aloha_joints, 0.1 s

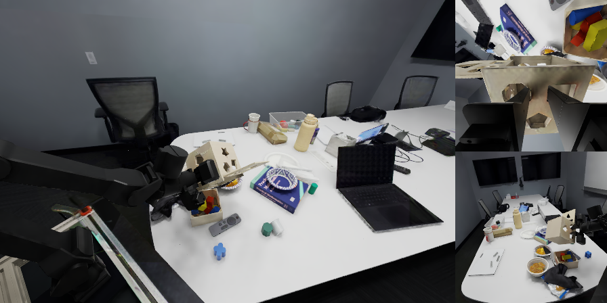R joints -16 76 28 19 -13 127, 367 -61 253, 88 -1 -48, -34 71 -62, 22. Camera 88 -341 643, 67 46 -59, 59 -81 3
[-0.274, 1.330, 0.486, 0.325, -0.235, 2.224, 0.25]

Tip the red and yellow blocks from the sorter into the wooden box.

[-0.244, 1.395, 0.692, 0.146, -0.103, 1.816, 0.00]
